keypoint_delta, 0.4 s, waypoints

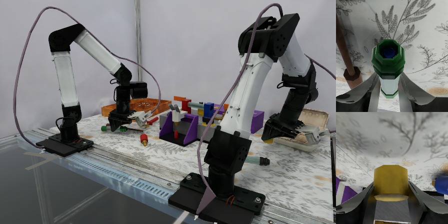R 366 303 781, -13 96 24, -70 8 -71, 35. L -233 329 956, -9 99 14, -31 10 -95, 21. Camera 350, 0 26 97, 100 1 0

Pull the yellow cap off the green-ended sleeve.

R499522498467506463514497513 L487507492460494451483502520
